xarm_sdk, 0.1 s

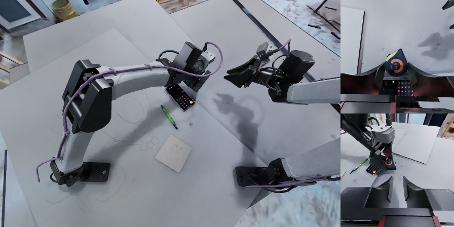R 404 -242 131, 47 87 -11, 88 -48 -3, 30. L 418 -111 62, 47 -60 -65, -78 -62 0, 67. Camera 37 -7 566, 38 3 -92, 3 -100 -2
right.set_servo_cartesian([404.2, -241.8, 131.4, -166.6, -83.3, 47.9])
right.set_gripper_position(289)
left.set_servo_cartesian([417.8, -111.2, 62.2, 179.8, -49.5, -51.3])
left.set_gripper_position(659)

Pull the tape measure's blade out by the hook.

right.set_servo_cartesian([404.2, -241.8, 131.4, -166.0, -83.3, 47.4])
right.set_gripper_position(294)
left.set_servo_cartesian([419.7, -106.9, 24.8, 180.0, -48.2, -52.4])
left.set_gripper_position(260)
